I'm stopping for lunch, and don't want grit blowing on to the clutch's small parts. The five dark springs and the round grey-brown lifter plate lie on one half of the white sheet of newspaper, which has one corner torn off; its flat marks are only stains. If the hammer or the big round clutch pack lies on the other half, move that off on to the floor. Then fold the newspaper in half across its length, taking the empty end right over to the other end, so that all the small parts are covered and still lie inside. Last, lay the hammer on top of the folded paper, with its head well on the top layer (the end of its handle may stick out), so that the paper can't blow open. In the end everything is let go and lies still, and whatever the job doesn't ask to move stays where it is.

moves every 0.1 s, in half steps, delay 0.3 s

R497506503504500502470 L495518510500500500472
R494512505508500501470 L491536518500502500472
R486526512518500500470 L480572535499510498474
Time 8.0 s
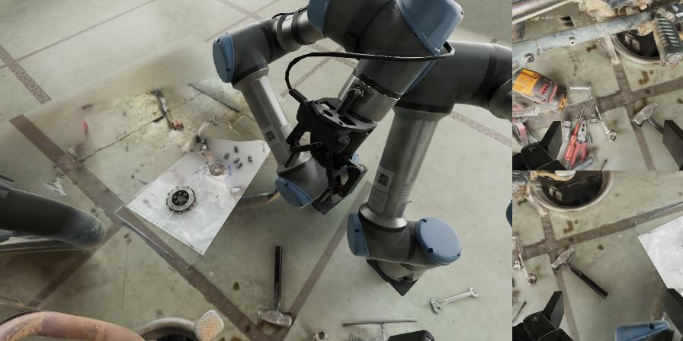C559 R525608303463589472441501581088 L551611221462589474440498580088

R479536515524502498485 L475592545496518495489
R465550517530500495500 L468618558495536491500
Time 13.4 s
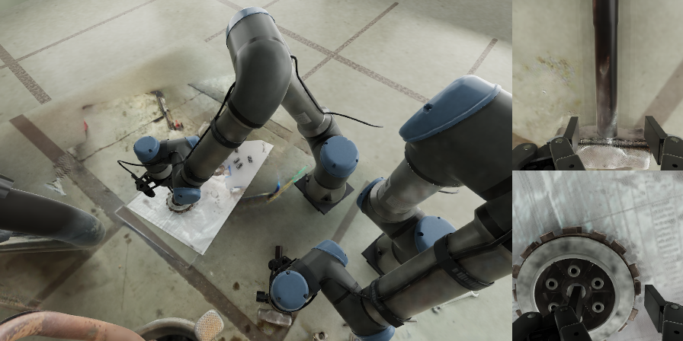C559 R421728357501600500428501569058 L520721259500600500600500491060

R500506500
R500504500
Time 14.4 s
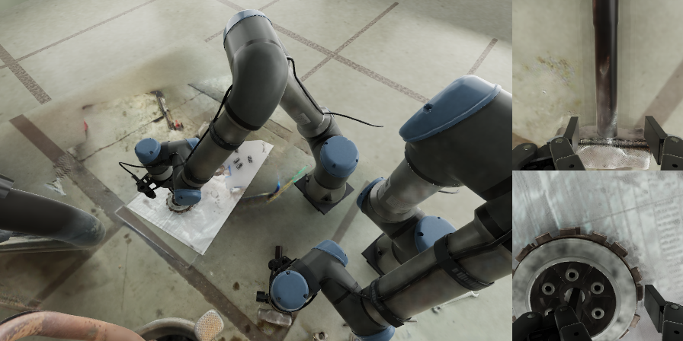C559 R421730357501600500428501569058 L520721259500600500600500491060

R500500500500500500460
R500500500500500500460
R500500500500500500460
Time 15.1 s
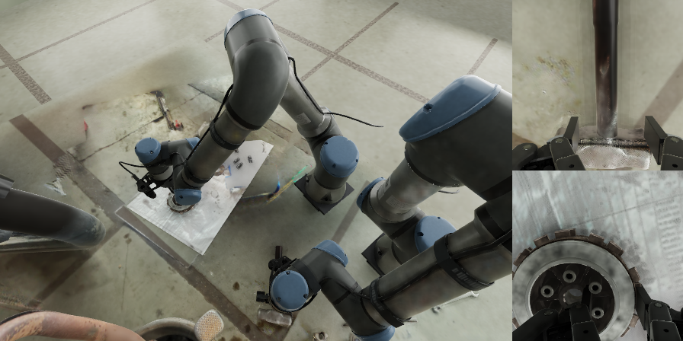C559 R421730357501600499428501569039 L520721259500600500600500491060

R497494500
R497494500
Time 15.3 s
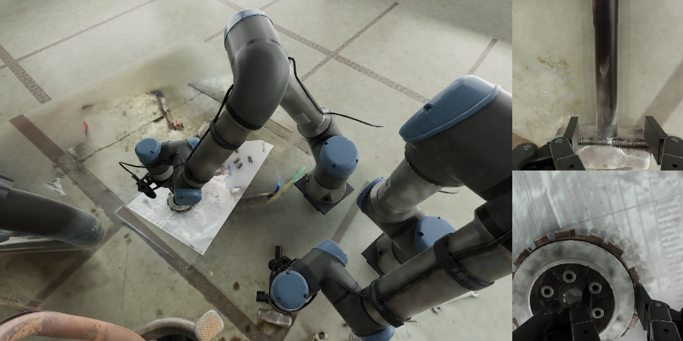C559 R422730357501600500428500569039 L520721259500600500600500491060

R497496500
R497496500
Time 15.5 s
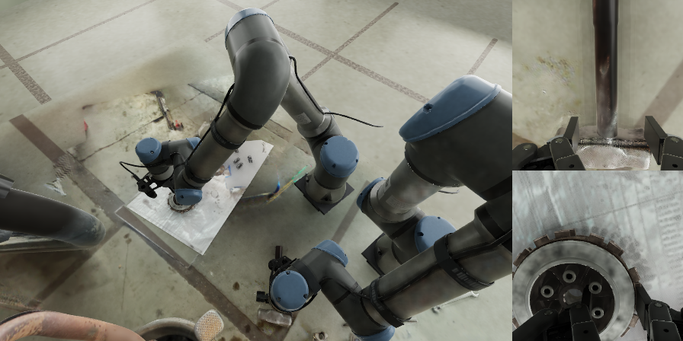C559 R422729357501600500428500569039 L520721259500600500600500491060

R497496500
R497496500
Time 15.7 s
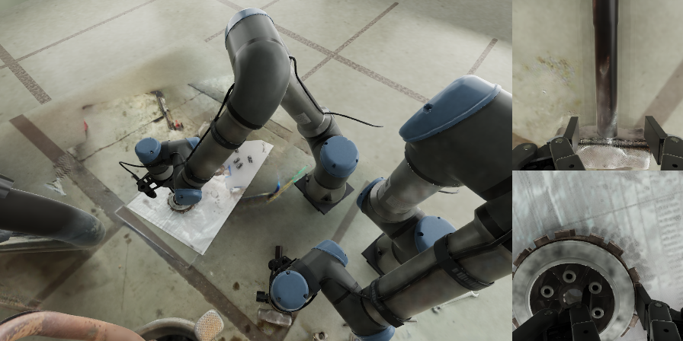C559 R422729357501600500428501569039 L520721259500600500600500491060

hold
hold
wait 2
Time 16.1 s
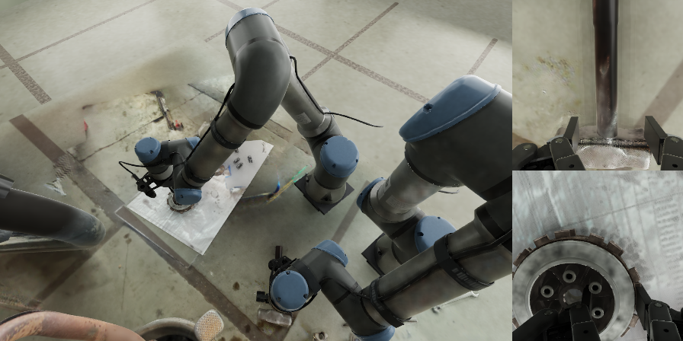C559 R422729357501600500428500569039 L520721259500600500600500491060

R500480500
R500460500
R477440519500496500490
R457438539500490500490
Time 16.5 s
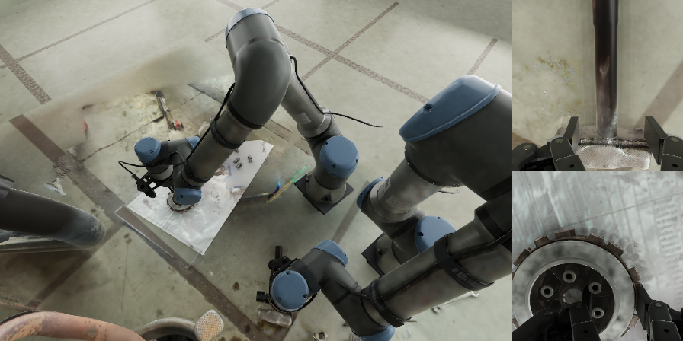C559 R422728357501600500428500569039 L520721259500600500600500491060

R425450572500482500490
R411464586500478500490
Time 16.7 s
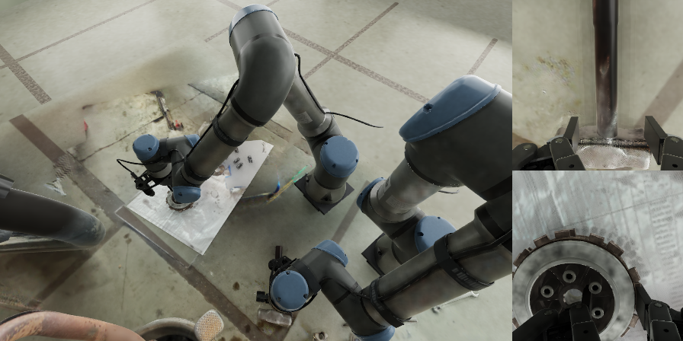C559 R421724358501600500428501569039 L520721259500600500600500491060

R394484601500472500490
R397494601500470500490
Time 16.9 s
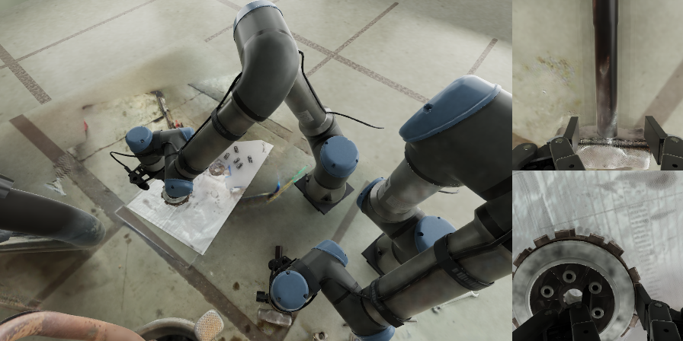C559 R417719362501600500425500566039 L520721259500600500600500491060

R395508602500468500490
R397514601500470500490
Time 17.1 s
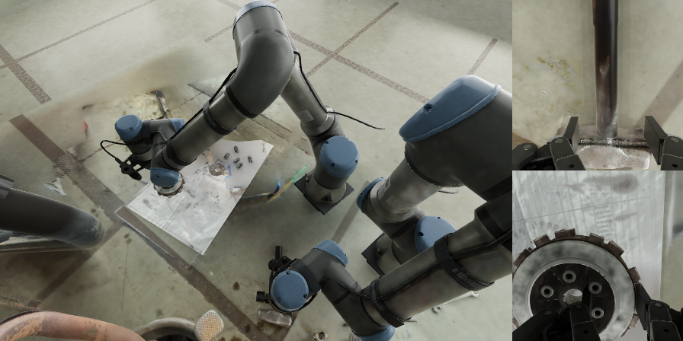C559 R408715370500600500421500561039 L520721259500600500600500491060

R398528597500472500490
R401536594499474498490
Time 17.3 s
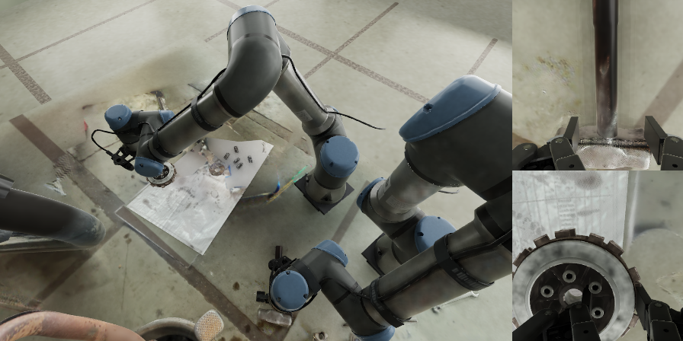C559 R398714379500600500415500553039 L520721259500600500600500491060

R423554576500480497490
R441564558502484499490
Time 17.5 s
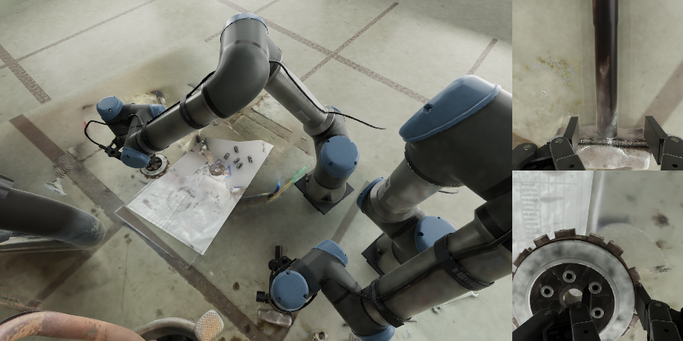C559 R388715388500600500410500544039 L520721259500600500600500491060

R475564526502492499490
R489554512
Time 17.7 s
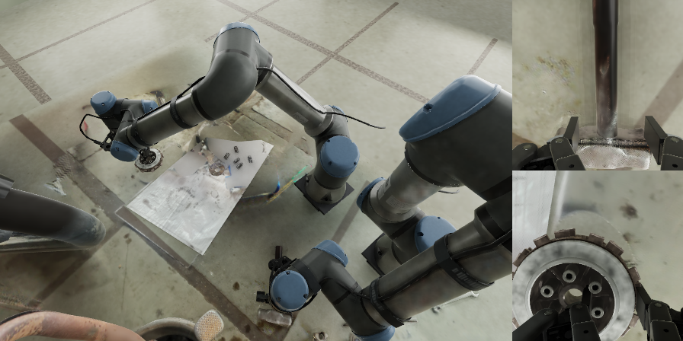C559 R379718397500600500407500537039 L520721259500600500600500491060

R502532499
R502518499
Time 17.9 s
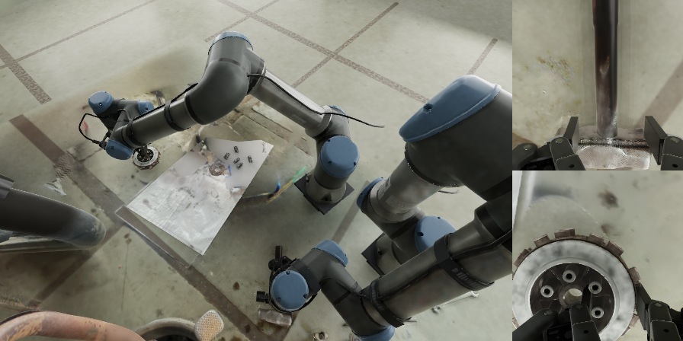C559 R375724401500600500406500533039 L520721259500600500600500491060

R503508500
R503508500
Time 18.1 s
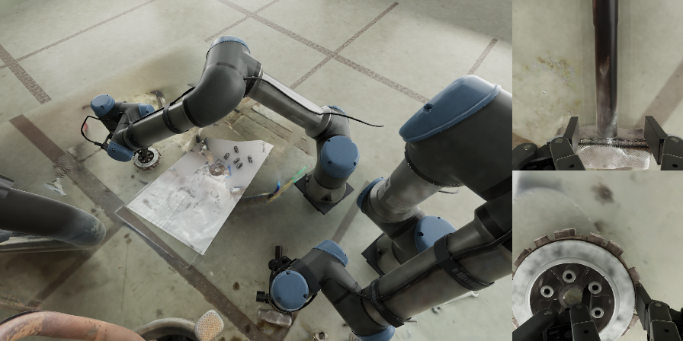C559 R374728402500600500405500532039 L520721259500600500600500491060

R503506500
hold
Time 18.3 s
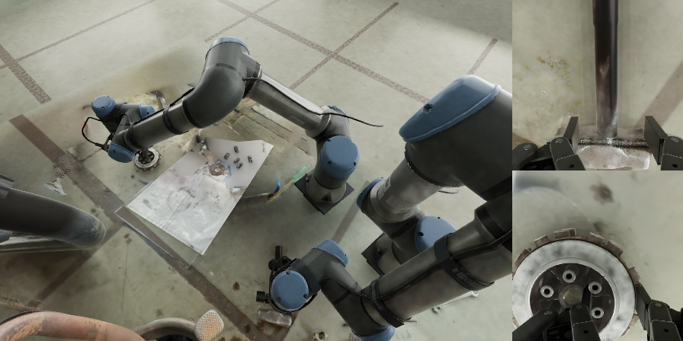C559 R374728402500600500405500532039 L520721259500600500600500491060

hold
hold
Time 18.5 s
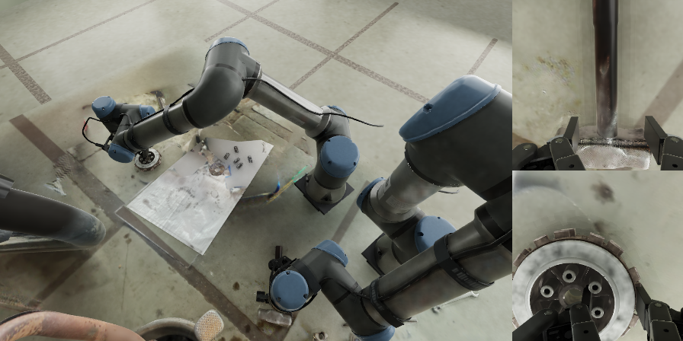C559 R374729402500600500405500532039 L520721259500600500600500491060

hold
hold
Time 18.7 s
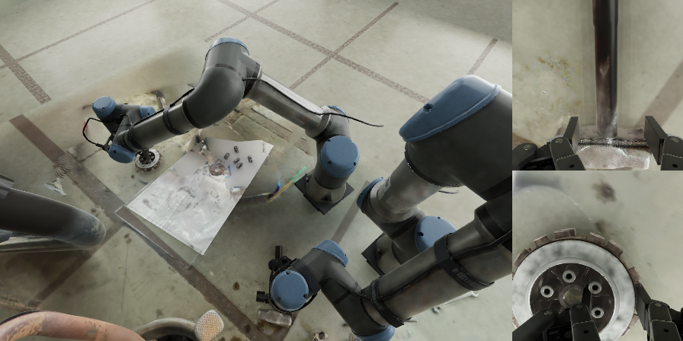C559 R374729402501600500405501532039 L520721259500600500600500491060

R500502500
R500504500
R500504500
hold
R500502500
R500504500
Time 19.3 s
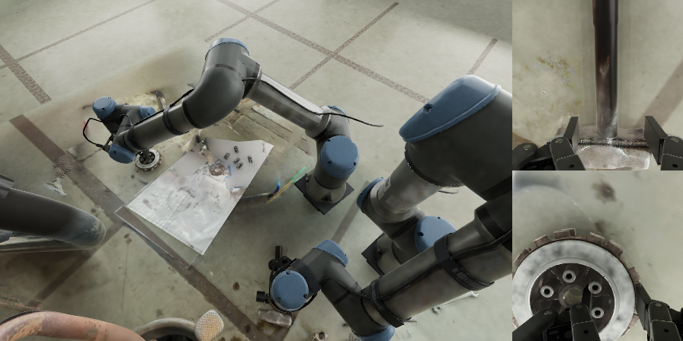C559 R374730402501600500405500532039 L520721259500600500600500491060

R500504500
R500504500
R500500500
hold
R502498499
hold
R503498500500500500515
R502498499500500500515
R502498499500500500515
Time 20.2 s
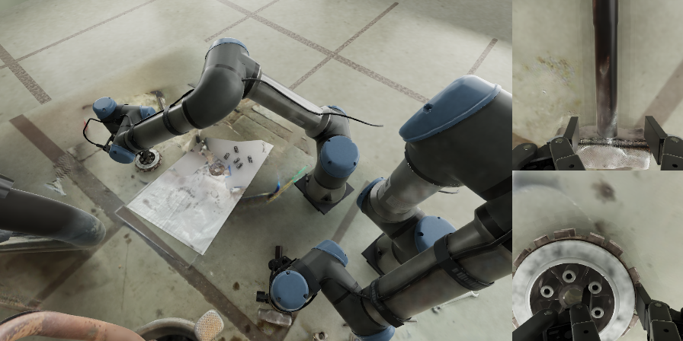C559 R374730402500600500405500532039 L520721259500600500600500491060

R500496500500500500512
R500476500
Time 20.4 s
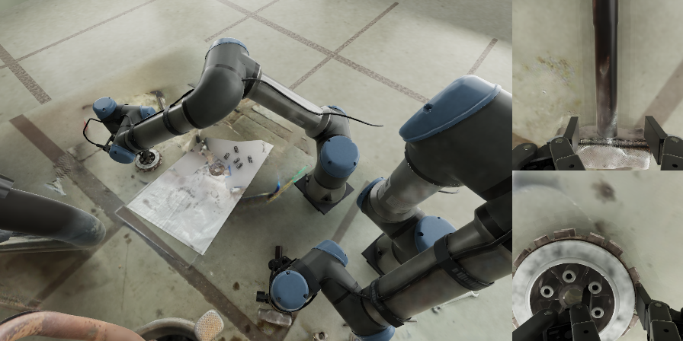C559 R374730402500600500405500532041 L520721259500600500600500491060

R500454500
R526436475500490500500
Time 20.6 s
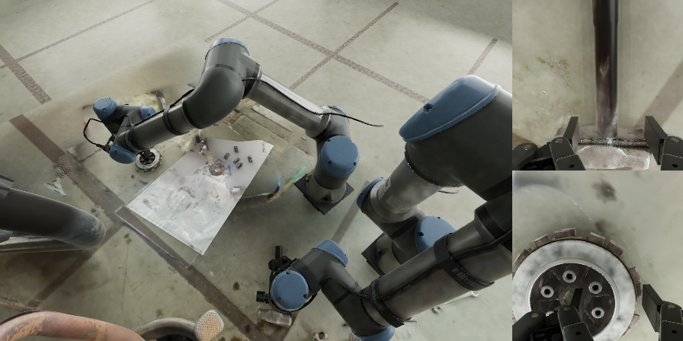C559 R374730402500600500405500532054 L520721259500600500600500491060

R551432452500480500500
R581450413500464500500
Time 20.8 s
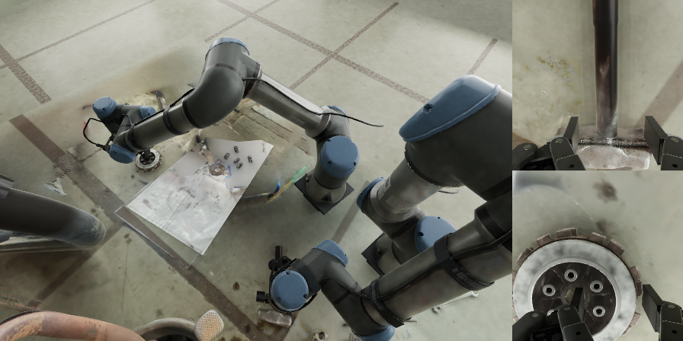C559 R375728402501600500405501532054 L520721259500600500600500491060

R589468395500454500500
R594486379500444500500
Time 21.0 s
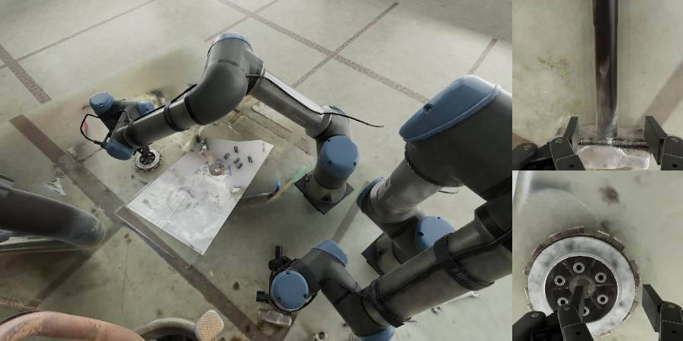C559 R377723400501600500404501529054 L520721259500600500600500491060

R590488377498438501500
R584494371498434501500
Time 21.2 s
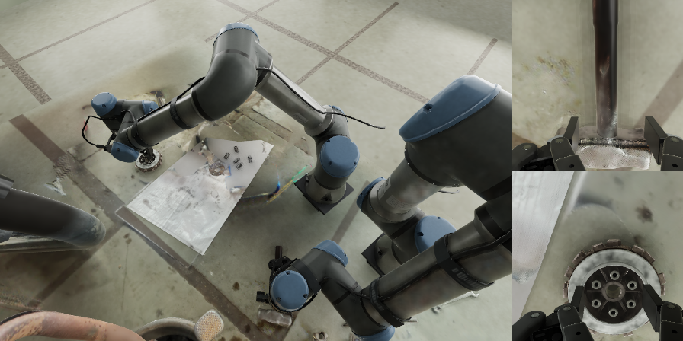C559 R385718392501600500402501518054 L520721259500600500600500491060

R582496368498430501500
R575502366501430502500
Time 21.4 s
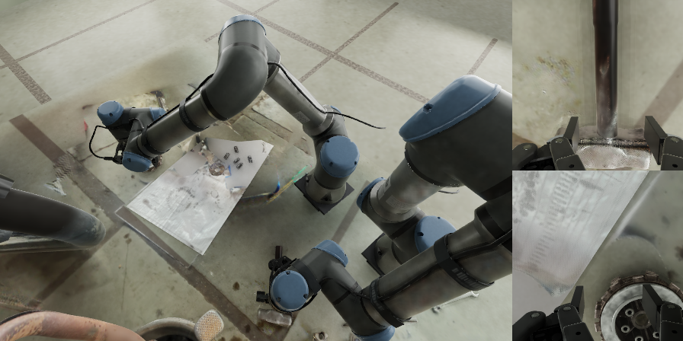C559 R393717381501600500400501500054 L520721259500600500600500491060

R571502364501428502500
R565508361500432500500
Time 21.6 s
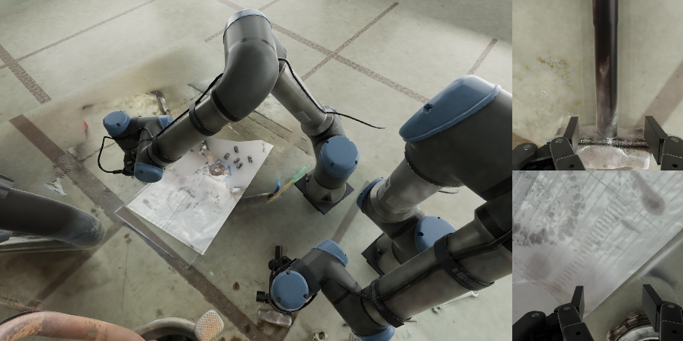C559 R401717370501600500402501479054 L520721259500600500600500491060

R561510359500432500500
R554518357498440501500
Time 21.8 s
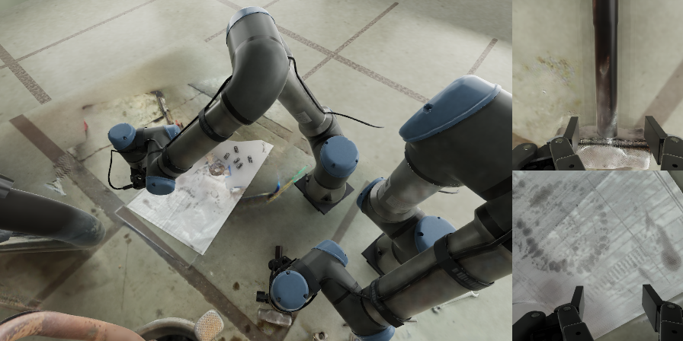C559 R408717358501600500409501458054 L520721259500600500600500491060

R552524357498442501500
R539540373500454500500
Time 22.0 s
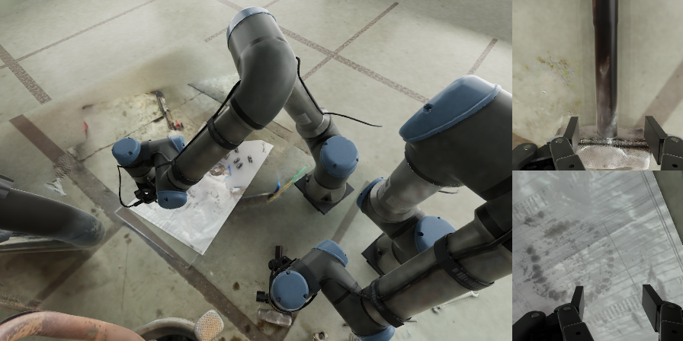C559 R414718345501600500420501440054 L520721259500600500600500491060

R530554390500462500500
R516560439500480500500
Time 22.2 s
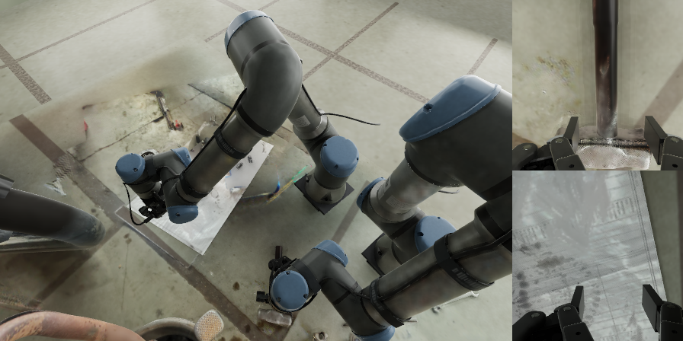C559 R419720332500600500433500426054 L520721259500600500600500491060

R509552474500490500500
R502530499
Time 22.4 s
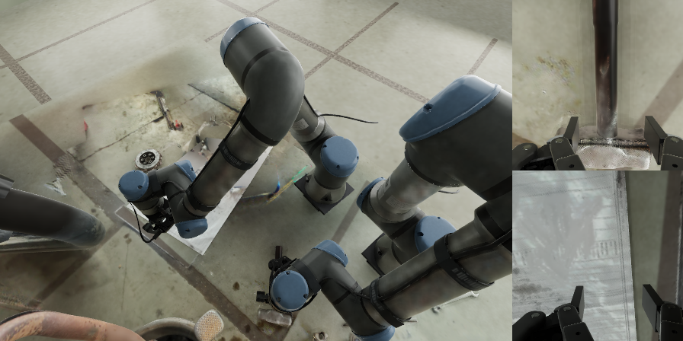C559 R422723321500600500445500417054 L520721259500600500600500491060

R502514499
hold
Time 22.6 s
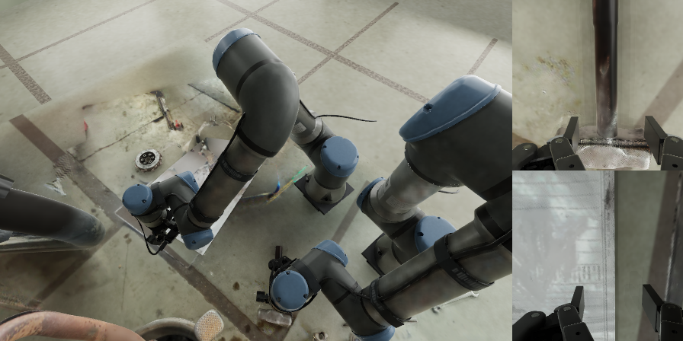C559 R424728315500600500450500413054 L520721259500600500600500491060

hold
hold
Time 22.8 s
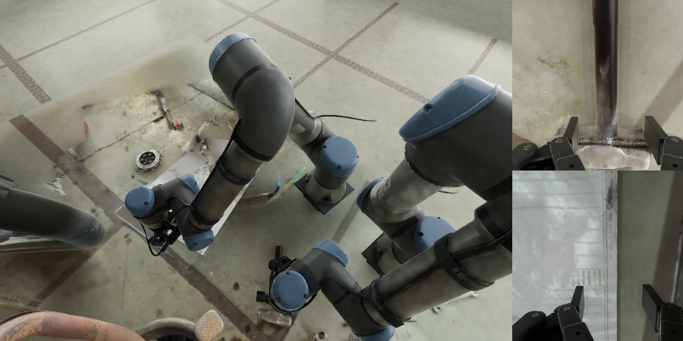C559 R424731315500600500450500413054 L520721259500600500600500491060

hold
R500504500500500500474
R500506500500500500474
R500506503500500500474
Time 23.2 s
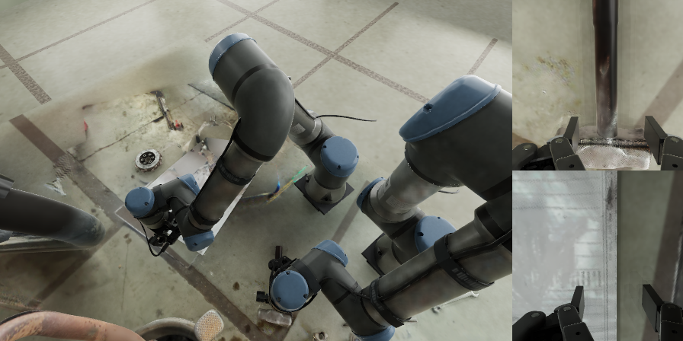C559 R424731315500600500450500413054 L520721259500600500600500491060

R500504503500500500489
R500504503
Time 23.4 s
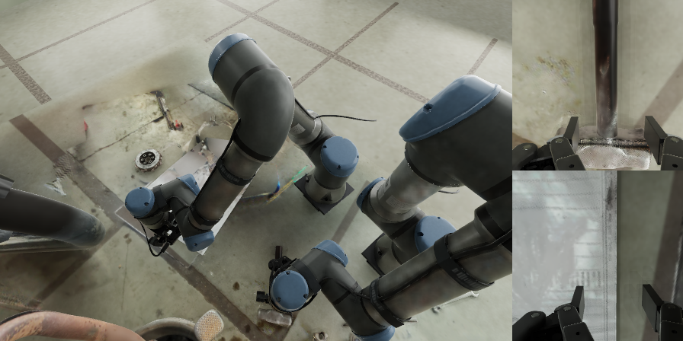C559 R424731315500600500451500413047 L520721259500600500600500491060

R500504503
R501504504
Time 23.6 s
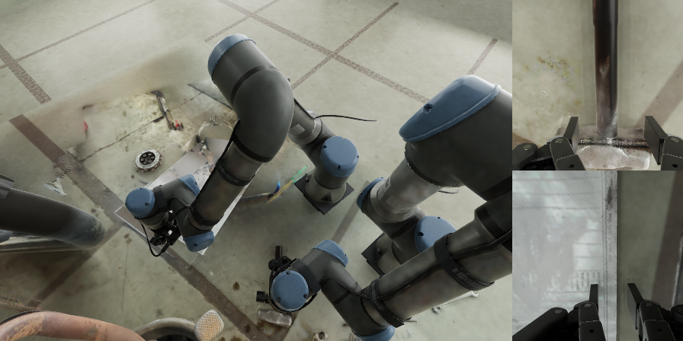C559 R424732315500600500451500413028 L520721259500600500600500491060

R501502504
R500504503
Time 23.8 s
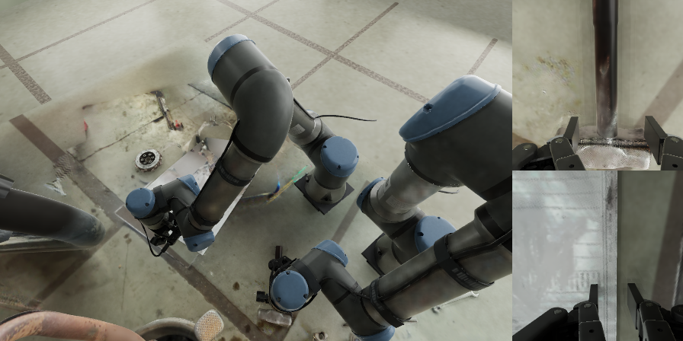C559 R424732315500600500451500413028 L520721259500600500600500491060

R498504501
R498504501
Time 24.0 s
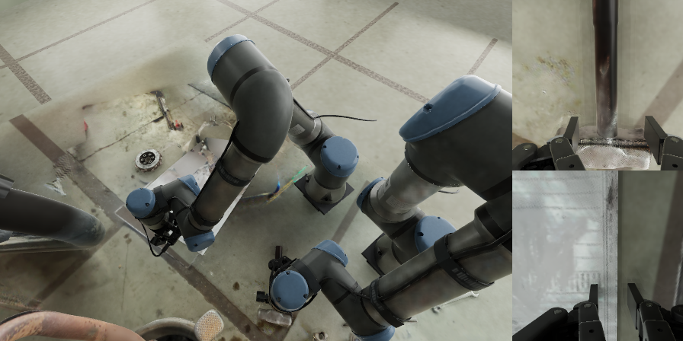C559 R424732315500600500451500413028 L520721259500600500600500491060

R498502501
R500500500
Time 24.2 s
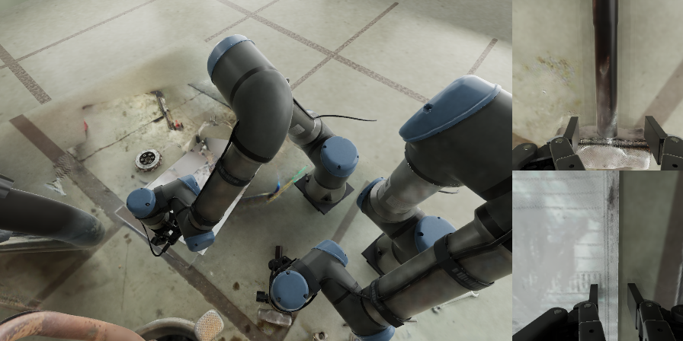C559 R424732315500600500451500413028 L520721259500600500600500491060

hold
R500498500
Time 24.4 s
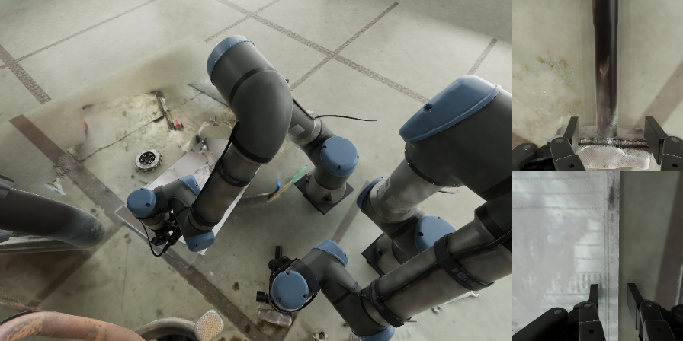C559 R424733316500600500451500413028 L520721259500600500600500491060

R501496502
R501494502
R501494502
R500494500
R500494500
R500494500
hold
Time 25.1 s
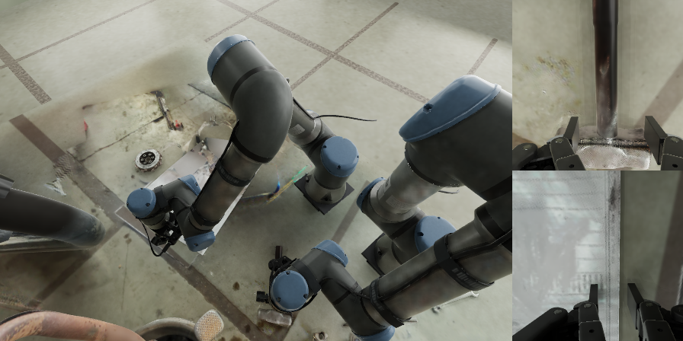C559 R424732316500600500451500413028 L520721259500600500600500491060

hold
hold
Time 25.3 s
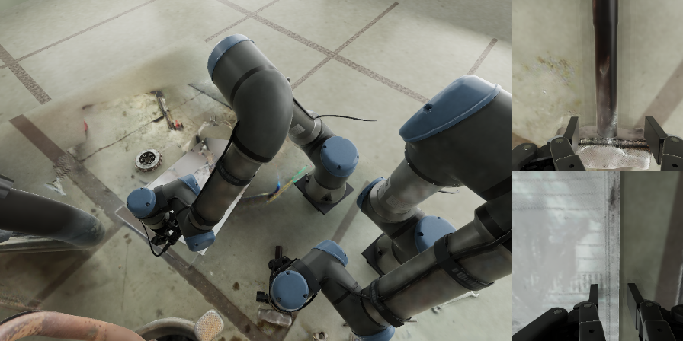C559 R424732316500600500451500413028 L520721259500600500600500491060

R500500500500500500472
R500500500500500500472
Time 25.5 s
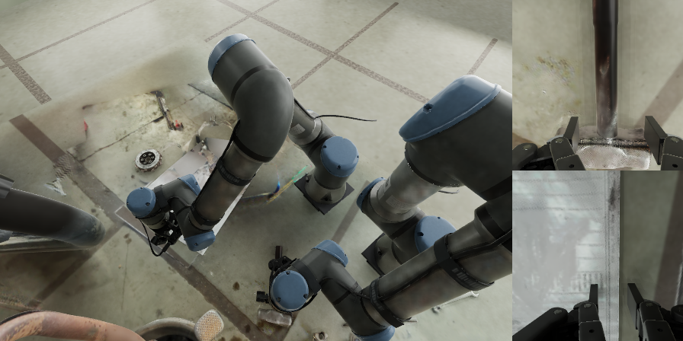C559 R424732316500600500451500413028 L520721259500600500600500491060

R500500500500500500472
R500498500500500500487
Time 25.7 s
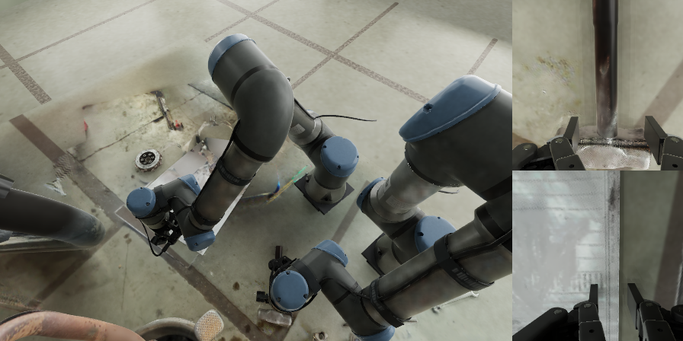C559 R424732316500600500451500413028 L520721259500600500600500491060

R500498500500500500492
R500498500500500500492
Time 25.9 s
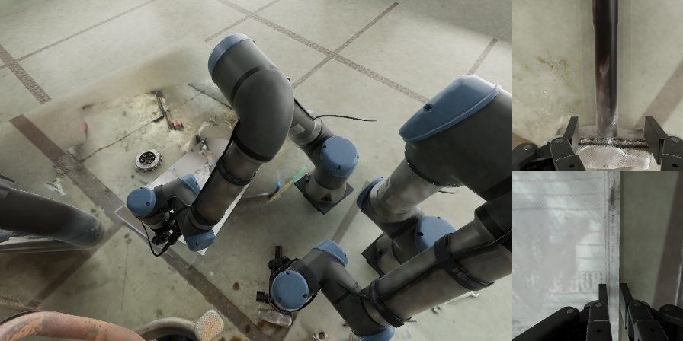C559 R424732316500600500451500413011 L520721259500600500600500491060

R500500500500500500492
hold
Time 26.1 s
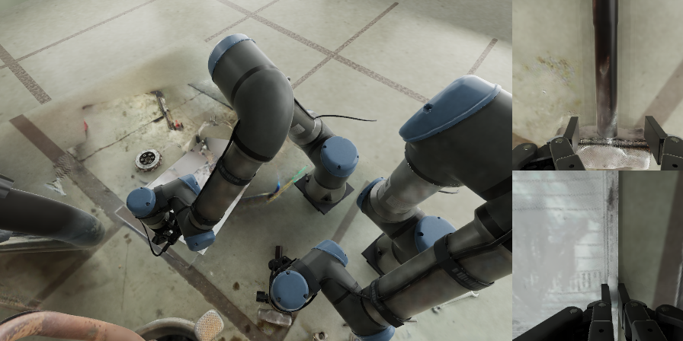C559 R424732316500600500451500413009 L520721259500600500600500491060

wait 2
R500486500
R500474500
R501450502501500502492
R503436503503500503492
R506412510502502506492
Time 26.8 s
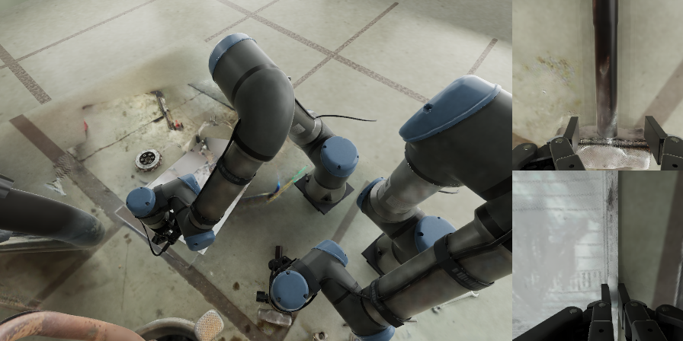C559 R425730316500600500451500413009 L520721259500600500600500491060

R513400515504502507492
R521390524504502507492
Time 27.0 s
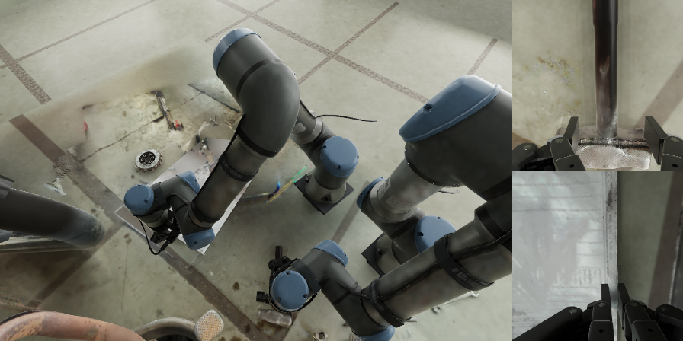C559 R425726316500600501451501413009 L520721259500600500600500491060

R525388529505502506492
R531392539504502505492
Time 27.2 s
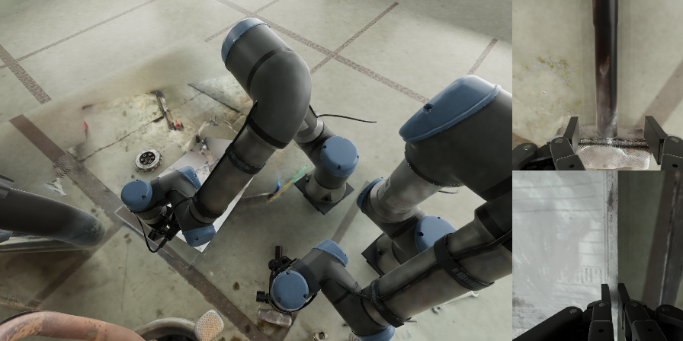C559 R425718317498600502450500413009 L520721259500600500600500491060

R534394547502504506492
R542402556502504506492
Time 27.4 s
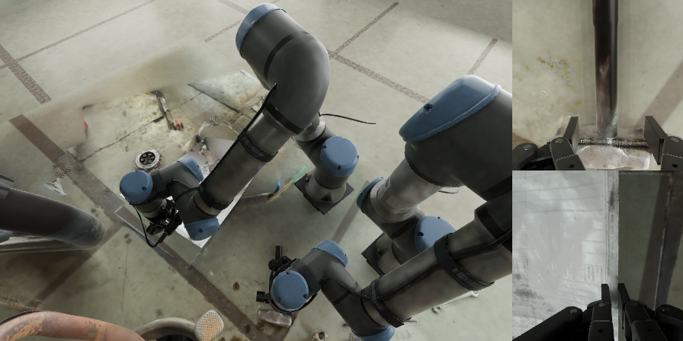C559 R427708319496600503450500414009 L520721259500600500600500491060

R546406561502506506492
R551414567504506505492
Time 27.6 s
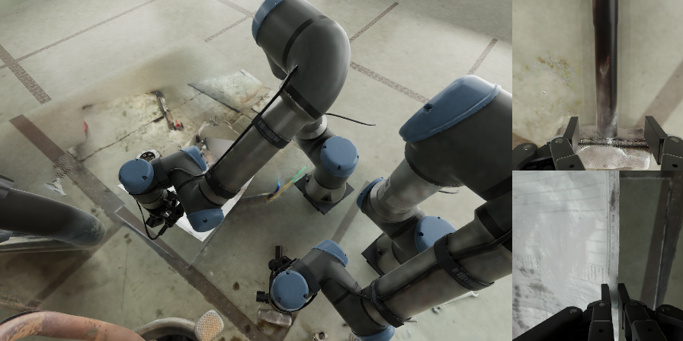C559 R430698322494600504449501414009 L520721259500600500600500491060

R555418571503506503492
R560428577503506503492
